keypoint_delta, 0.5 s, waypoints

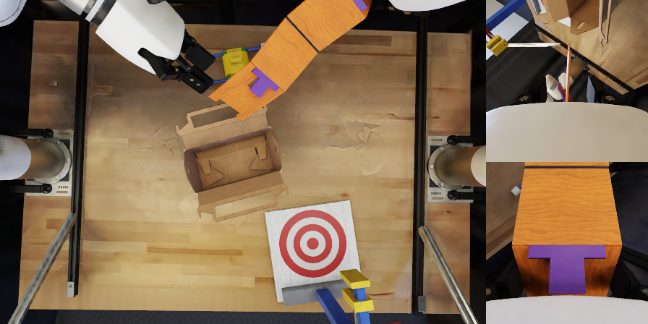R 159 450 275, -49 82 29, -71 -57 42, 82. L -61 498 156, 70 57 -42, -1 60 80, 50. Camera 860, 0 100 3, 100 0 0

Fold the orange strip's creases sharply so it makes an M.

R499502495469475520529521485 L509508492503501506502497497
